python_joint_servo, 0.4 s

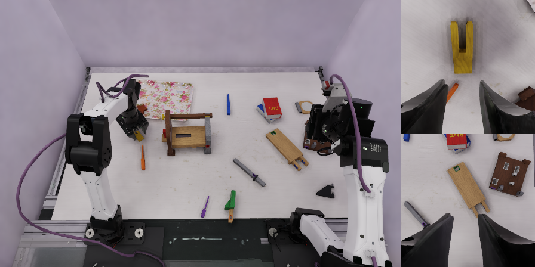R joints -7 54 72 -57 -6 -4, 245 -318 292, 80 1 -60, 1 -100 0, 30. L joints -6 112 82 -51 -8 -44, 376 268 44, 18 12 -98, 63 -78 2, 41. Camera -189 24 952, 53 -1 -85, 0 -100 0
right.servo_j([-0.122, 0.938, 1.264, -0.986, -0.113, -0.076])
right.gripper.move(0.030)
left.servo_j([-0.103, 1.960, 1.437, -0.884, -0.142, -0.769])
left.gripper.move(0.041)

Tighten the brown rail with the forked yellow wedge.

left.servo_j([-0.098, 2.022, 1.422, -0.834, -0.138, -0.757])
left.gripper.move(0.040)
